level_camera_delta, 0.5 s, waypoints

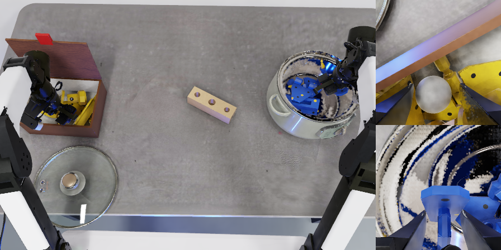R 430 772 486, 14 95 29, -88 26 -40, 36. L -369 835 406, 1 100 0, -84 0 55, 50. Camera 882, 1 91 41, 100 -1 0

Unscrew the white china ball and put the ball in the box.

R500511497498500499513 L500500500500500500501
